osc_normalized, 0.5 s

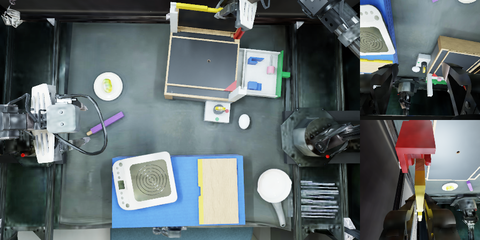R 347 -116 214, 7 62 -78, -100 9 -1, 8. L 29 215 294, 5 -49 -87, 99 12 -1, 63. Camera -4 5 848, 8 -2 -100, 0 -100 2

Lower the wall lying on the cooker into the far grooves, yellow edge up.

[-0.004, 0.003, -0.071, 0.000, 0.000, 0.000, 1.00, 0.000, 0.000, 0.000, 0.000, 0.000, 0.000, -0.99]
